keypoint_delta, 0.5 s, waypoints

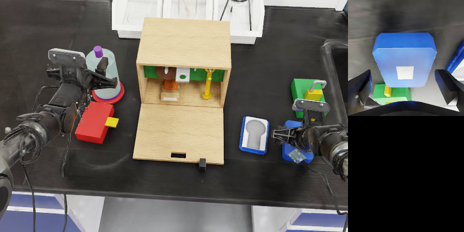R 333 779 458, 11 84 53, -98 -1 21, 88. L -206 630 603, 19 22 96, -98 -1 20, 49. Camera 816, 0 82 57, 100 0 0

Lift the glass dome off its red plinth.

R497489492505503495496504496 L500500500504500499495500501
